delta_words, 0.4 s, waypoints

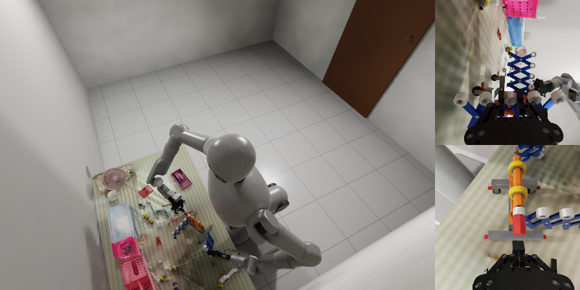R -225 1474 612, 61 65 -46, -60 -1 -80, 0. L -47 1507 363, -92 23 31, -22 -97 7, 18. Camera 1615, 0 79 61, 100 0 0

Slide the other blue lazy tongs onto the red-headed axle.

R right 0 L left 13 up 9 away 3 tipnear 12 cw 5 tipleft 10 close 18
